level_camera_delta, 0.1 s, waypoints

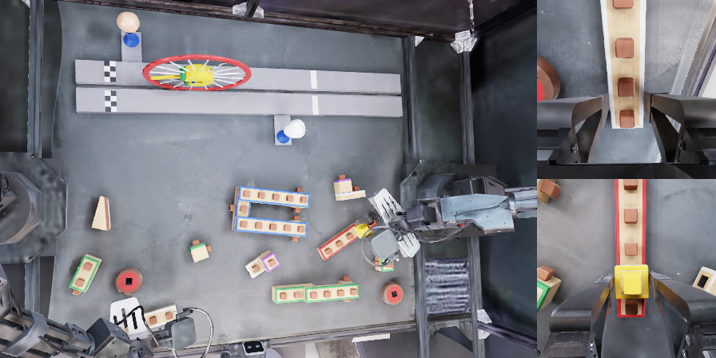R 461 833 -52, -31 93 -21, -53 2 85, 31. L -52 851 -238, 0 100 -1, 19 -1 -98, 31. Camera 870, 27 96 7, 96 -27 0

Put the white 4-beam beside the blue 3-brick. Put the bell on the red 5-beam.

R500501500500500500510 L499503502501501501469
